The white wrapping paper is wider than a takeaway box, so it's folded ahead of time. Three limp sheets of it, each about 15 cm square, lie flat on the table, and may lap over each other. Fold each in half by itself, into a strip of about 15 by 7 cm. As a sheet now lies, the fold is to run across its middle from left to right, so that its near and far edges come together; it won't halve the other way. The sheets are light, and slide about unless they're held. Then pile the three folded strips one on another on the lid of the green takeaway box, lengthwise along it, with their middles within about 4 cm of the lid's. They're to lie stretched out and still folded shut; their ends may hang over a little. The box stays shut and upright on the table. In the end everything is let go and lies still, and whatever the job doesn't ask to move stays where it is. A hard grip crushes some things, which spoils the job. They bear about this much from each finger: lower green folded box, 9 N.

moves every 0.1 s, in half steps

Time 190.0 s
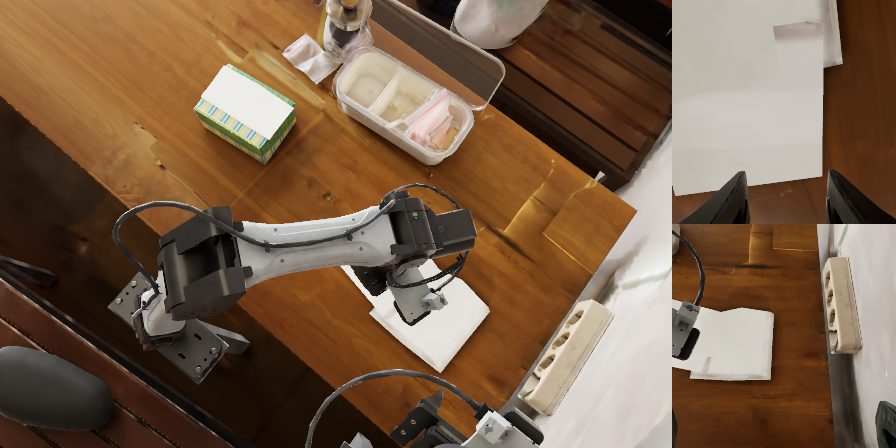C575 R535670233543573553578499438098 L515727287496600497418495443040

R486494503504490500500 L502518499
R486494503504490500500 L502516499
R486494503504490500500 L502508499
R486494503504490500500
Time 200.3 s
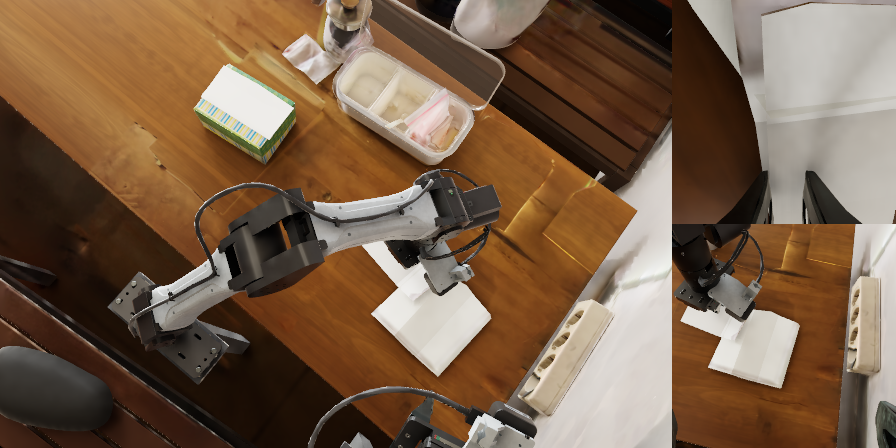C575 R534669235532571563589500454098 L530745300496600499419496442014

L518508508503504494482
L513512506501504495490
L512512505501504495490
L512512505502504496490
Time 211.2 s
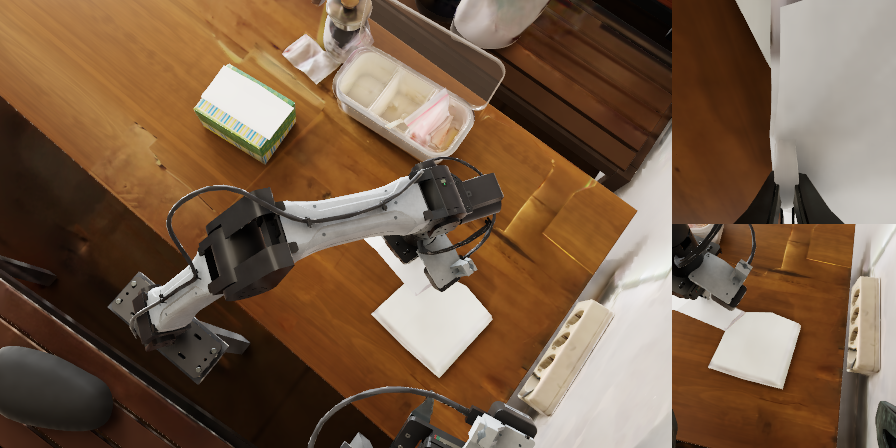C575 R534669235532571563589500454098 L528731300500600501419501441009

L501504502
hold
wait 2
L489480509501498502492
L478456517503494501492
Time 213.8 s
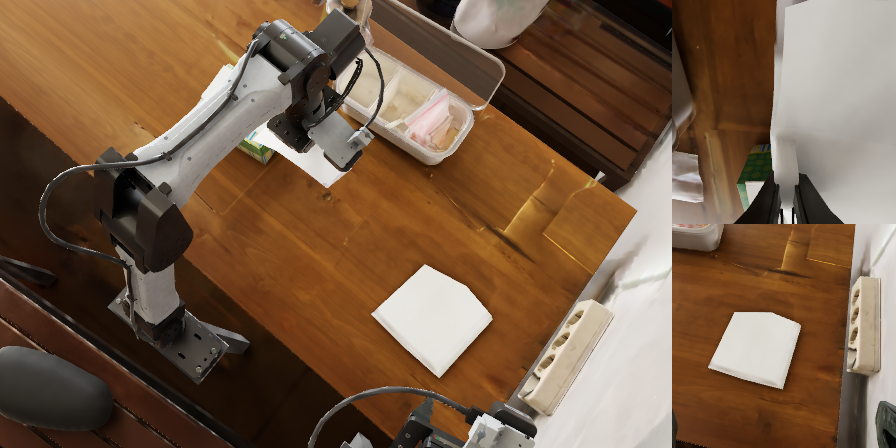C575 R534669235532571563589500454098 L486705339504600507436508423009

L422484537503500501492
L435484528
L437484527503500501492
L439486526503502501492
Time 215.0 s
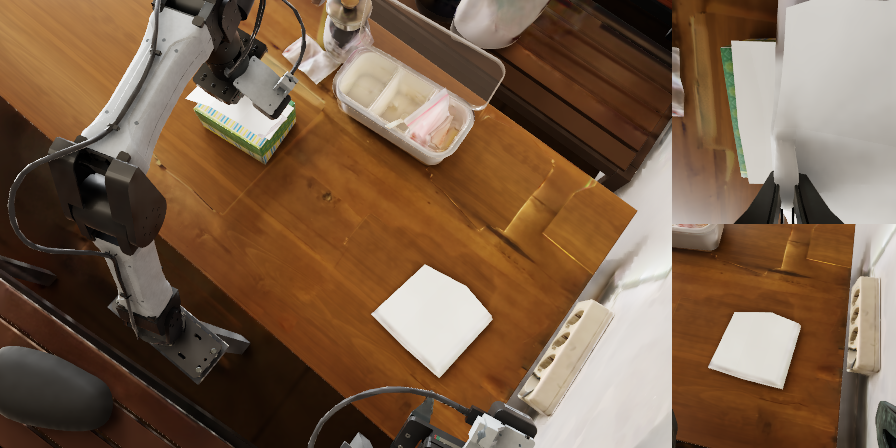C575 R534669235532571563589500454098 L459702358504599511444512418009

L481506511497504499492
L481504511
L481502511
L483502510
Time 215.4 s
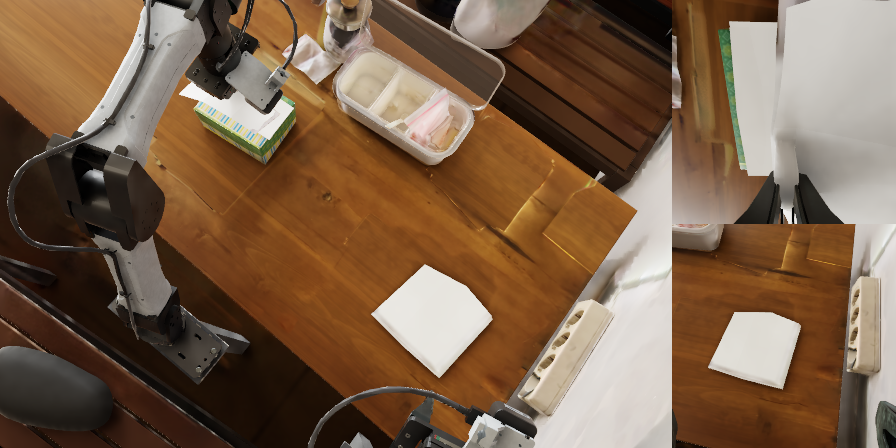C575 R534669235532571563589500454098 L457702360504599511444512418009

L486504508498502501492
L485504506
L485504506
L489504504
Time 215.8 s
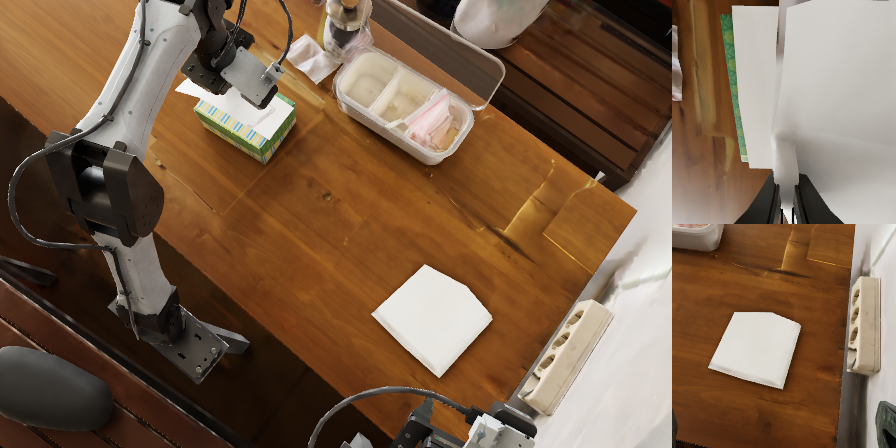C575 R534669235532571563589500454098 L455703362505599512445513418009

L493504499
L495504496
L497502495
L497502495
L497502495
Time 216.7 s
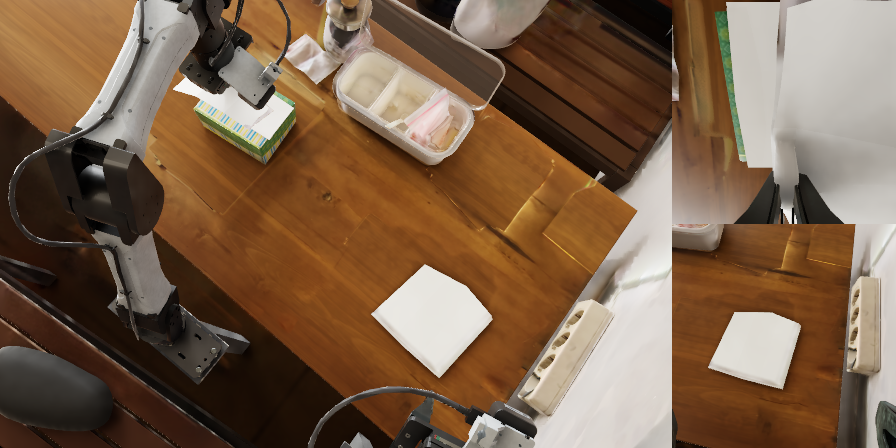C575 R534669235532571563589500454098 L454703362504599511444512418009

hold
hold
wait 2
L512522514
L525544527
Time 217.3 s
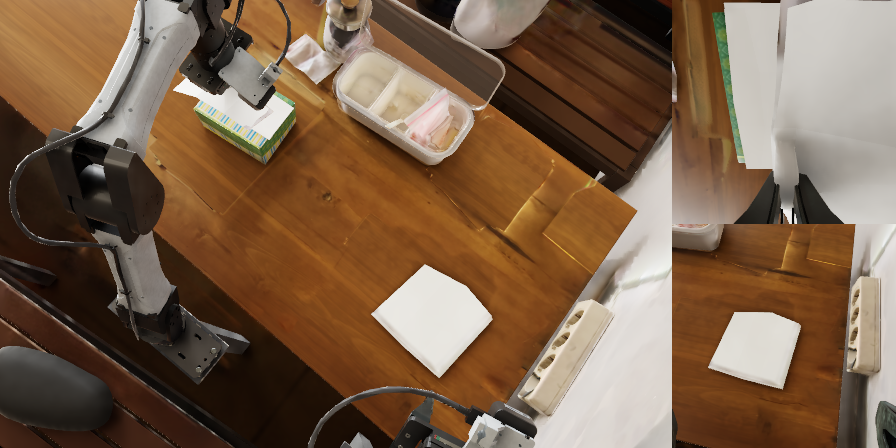C575 R534669235532571563589500454098 L454704362504599510443510418009

L525542527
L525544532
L526536529505498497492
L526536529505498497492
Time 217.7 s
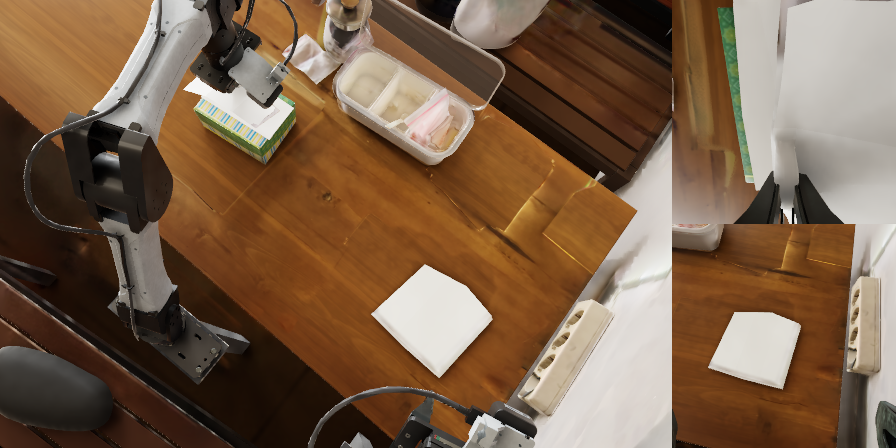C575 R534669235532571563589500454098 L456711366504600509443510418009

L524540526
L520538519
L517530513
L517526509
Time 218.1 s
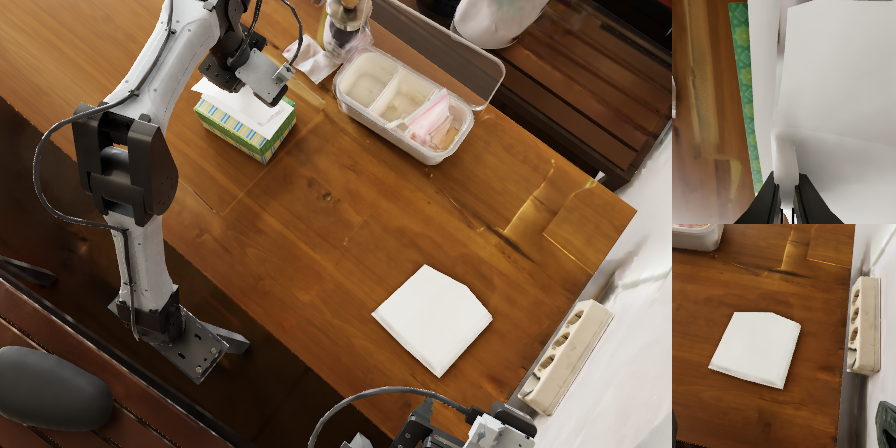C575 R534669235532571563589500454098 L458716369504599510443510418009

L514524508
L515526505
L514528504
L514526504
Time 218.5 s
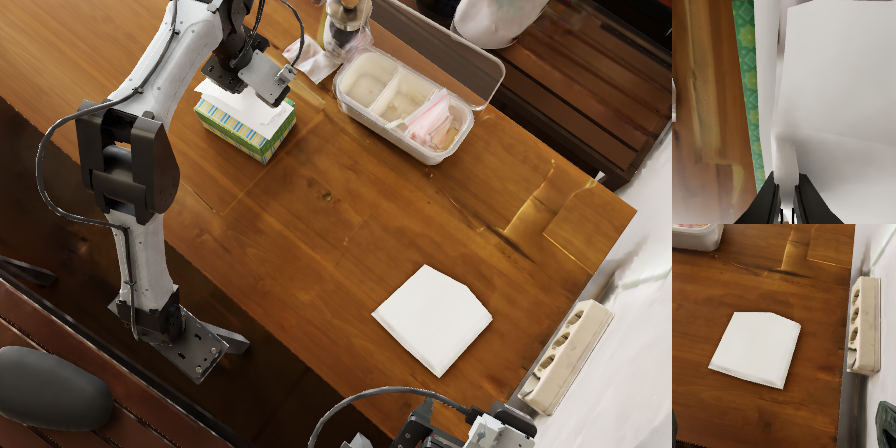C575 R534669235532571563589500454098 L458718370504599510443511418009

L513520502
L511514503
L512510500502498499524
L511510499502498499524
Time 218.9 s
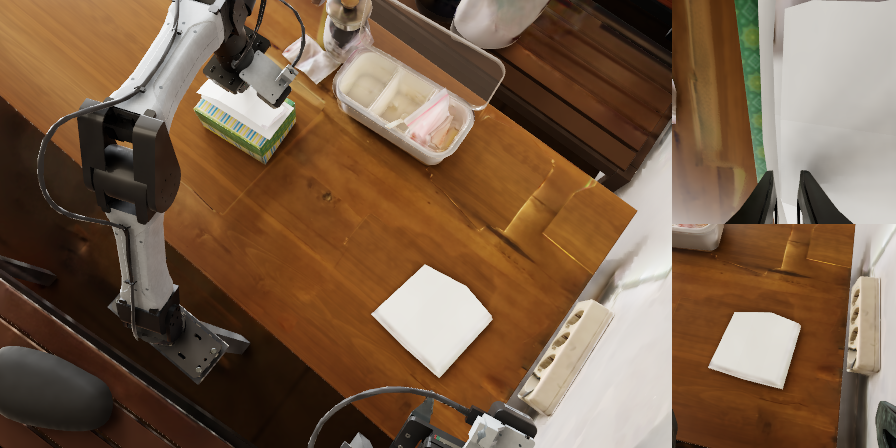C575 R534669235532571563589500454098 L459720370504599510443511418022

L510510497500498500518
L510508497
L509504500
L504504500
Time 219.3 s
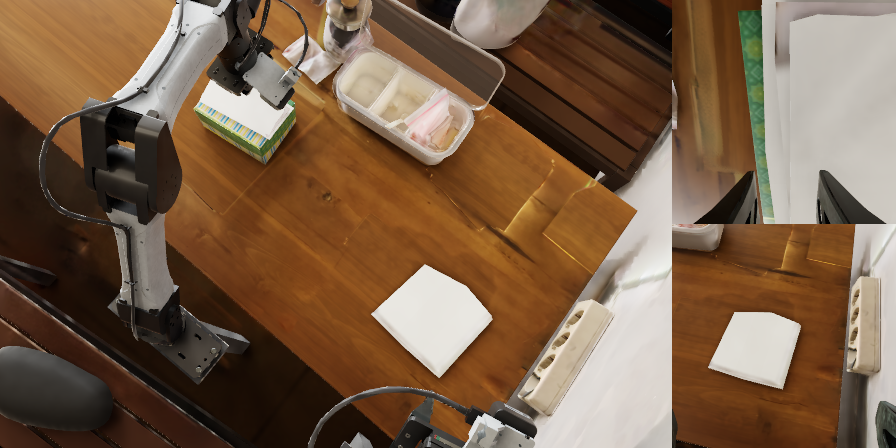C575 R534669235532571563589500454098 L460720370505599511444511418031

hold
hold
hold
hold
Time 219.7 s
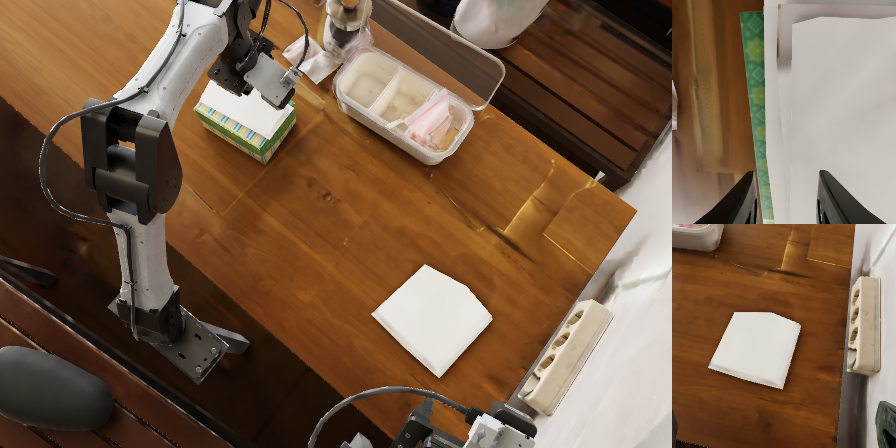C575 R534669235532571563589500454098 L460721370505599511444511418031

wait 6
L506478490
L513454479499502503500
L526444457
L538436442499504503500
L540436429
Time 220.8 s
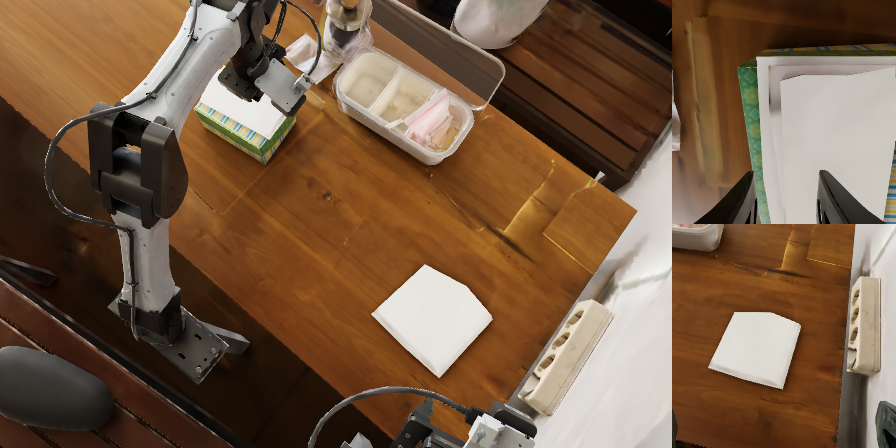C575 R534669235532571563589500454098 L465718366504600507442508419031

L538438421501500502500
L534448418502500503500
L532458419
L535466420502498503505
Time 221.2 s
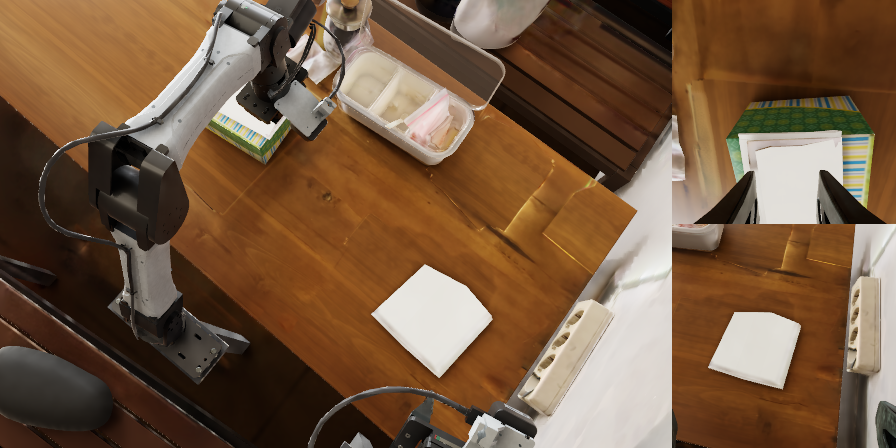C575 R534669235532571563589500454098 L474713351503600506439506421032

L536470422501498502505
L535470425
L535472425503496501500
L535474425503496501500
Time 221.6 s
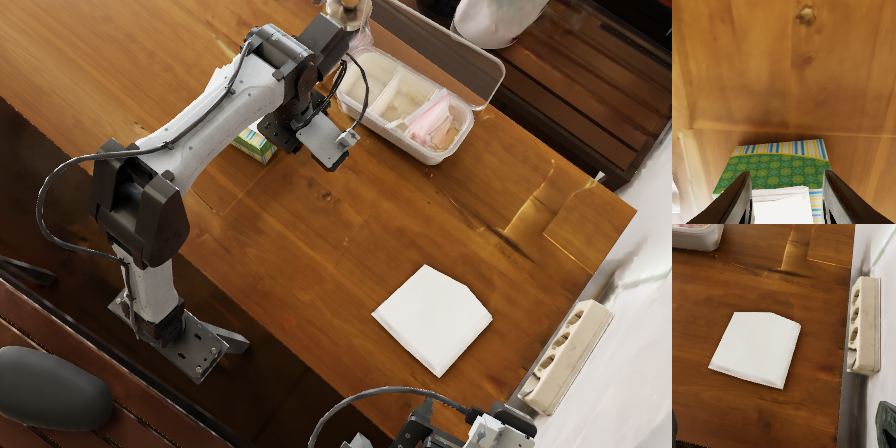C575 R534669235532571563589500454098 L481713340502600504437504422036

L538476425504498502500
L536480426
L536482426503496501500
L535482427503496501500
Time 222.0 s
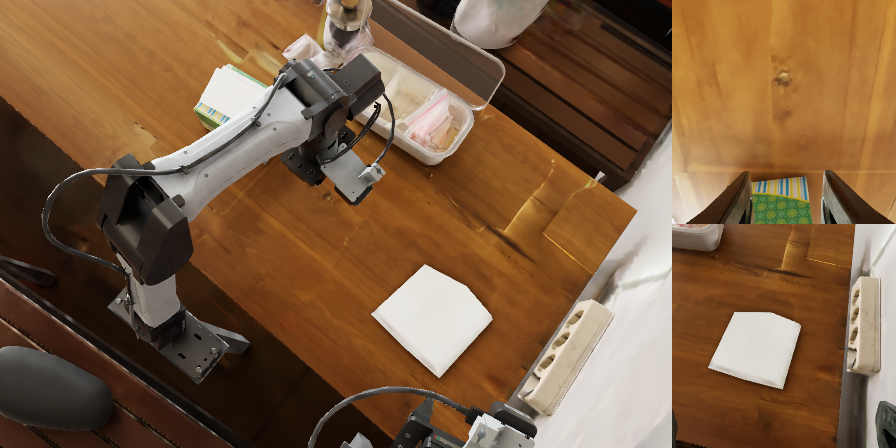C575 R534669235532571563589500454098 L491713326499600502435501424036

L536482429503496501500
L536484429
L535486427502496499500
L536490429500496500505
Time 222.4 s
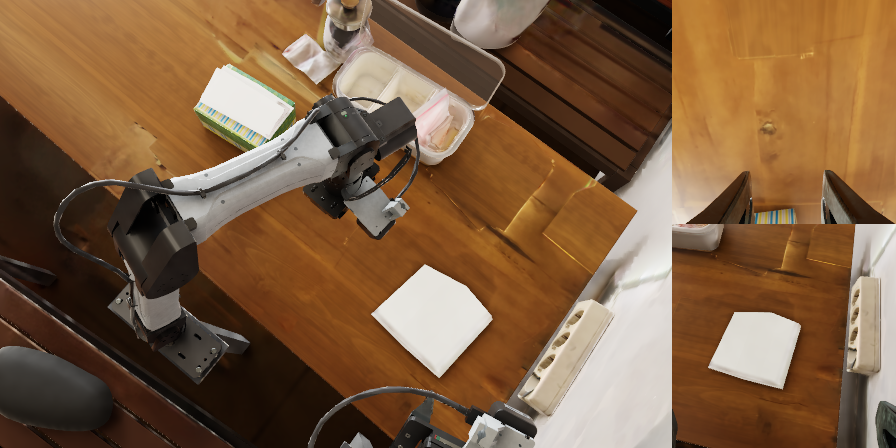C575 R534669235532571563589500454098 L499714313498600501433500426037

L537492431502496499505
L538496430500496500500
L541502431
L544508431498496501500
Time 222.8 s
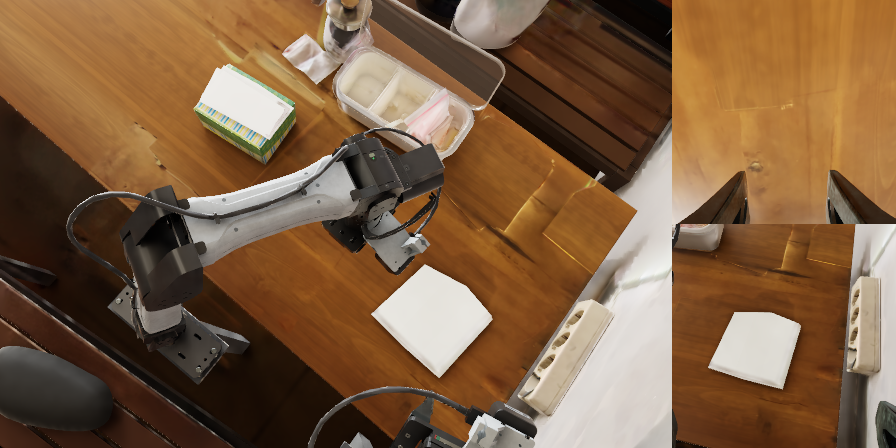C575 R534669235532571563589500454098 L505715302498600501432499427040

L549510433498496501500
L555508434
L555504434498496497500
L554504433496496498500
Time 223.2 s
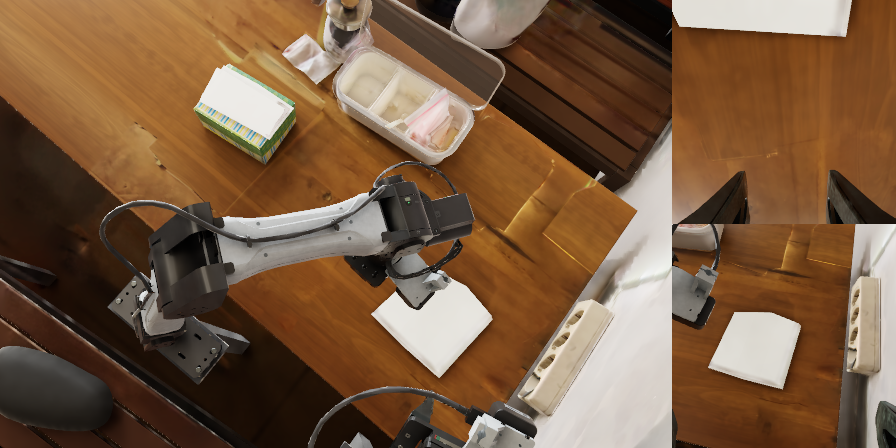C575 R534669235532571563589500454098 L513719289495600500430497428040

L556508433496498498500
L554512430
L550514430495498499500
L548514431
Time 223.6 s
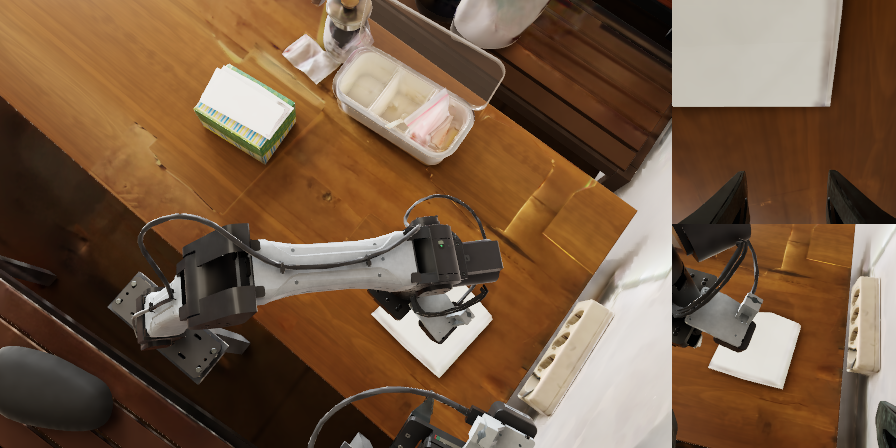C575 R534669235532571563589500454098 L520723279494600499429495430040

L548512438496498498500
L543510446
L537506456
L524500470496496498500
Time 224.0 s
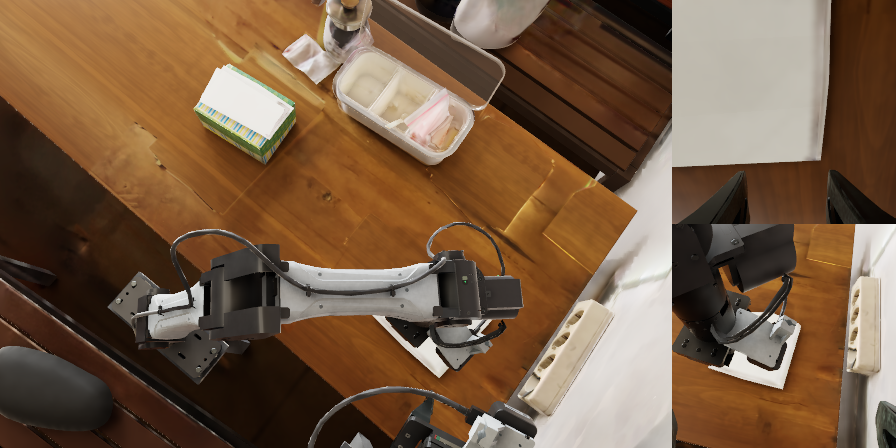C575 R534669235532571563589500454098 L527728268493600498428494430040

L519498477
L519496480
L519498480
L516498479497500499500
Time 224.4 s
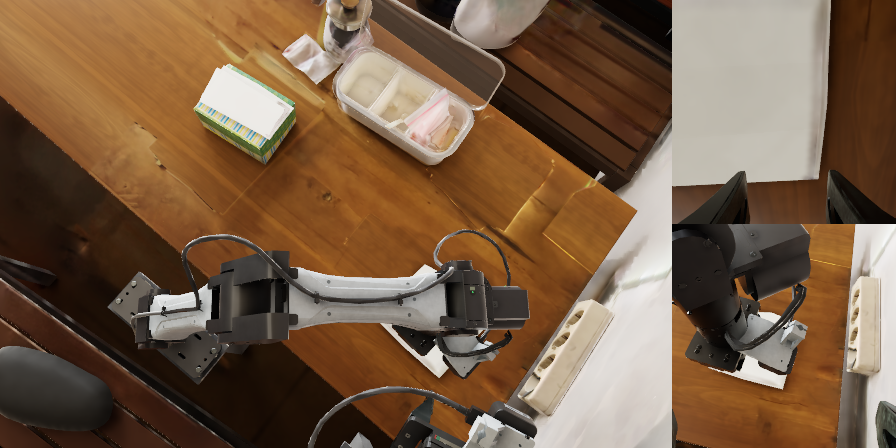C575 R534669235532571563589500454098 L529729265494600498429494430040

L515498482
L513496483
L512496484
L510494485
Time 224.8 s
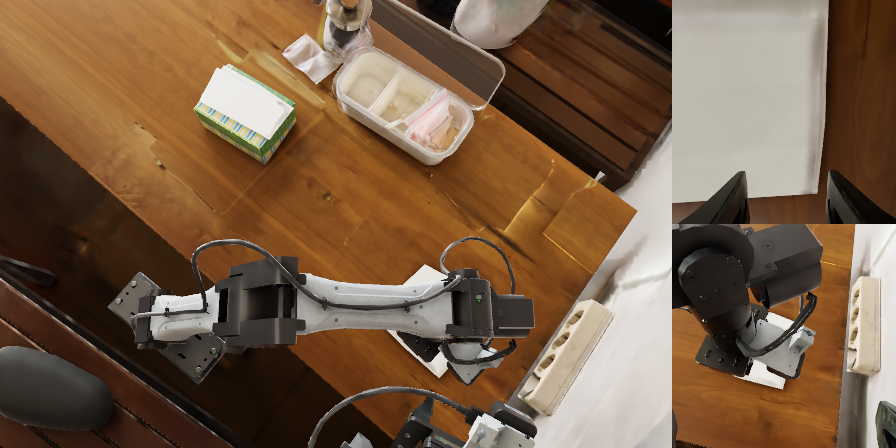C575 R534669235532571563589500454098 L531731263493600497429493430040

L507492489
L506490494
L505488497
L503488498
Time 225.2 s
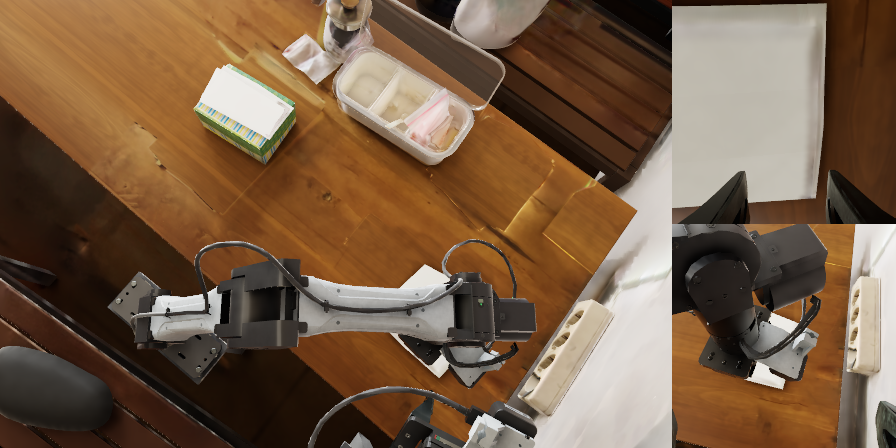C575 R534669235532571563589500454098 L531731262493600497429493430040

L503490498
L502490496
L503490498
L503494498
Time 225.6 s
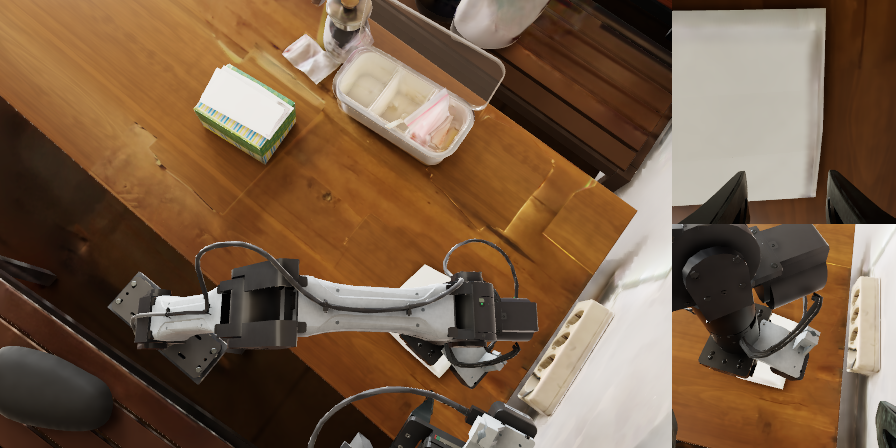C575 R534669235532571563589500454098 L532730262494600497429493430040

hold
hold
hold
L488526491500502500500
L479546484
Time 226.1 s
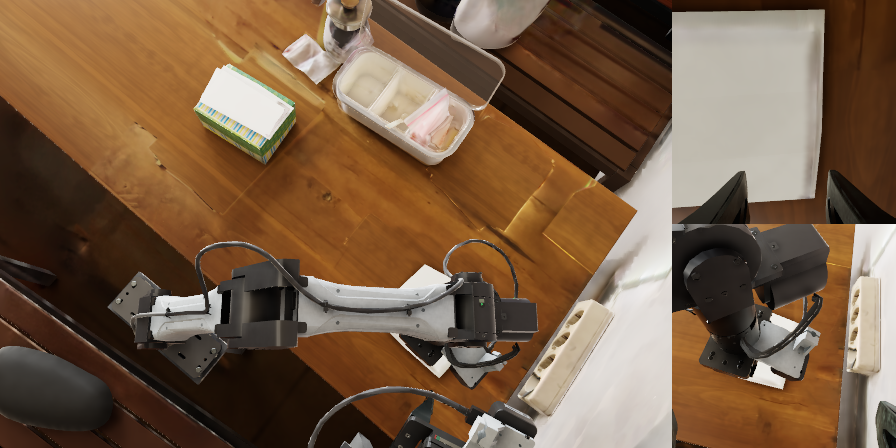C575 R534669235532571563589500454098 L530732262492600497429492430040

L473556481
L490532483500502491500
L513512490499502482500
L521502497498500480500
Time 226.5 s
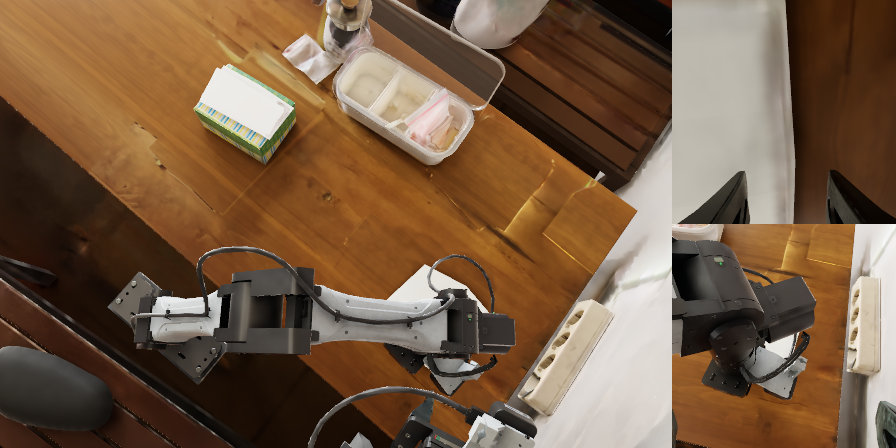C575 R534669235532571563589500454098 L525743259487599497429488431040

L521498500499500482500
L516498500499500487500
L513492499500500488500
L510496501499500489500
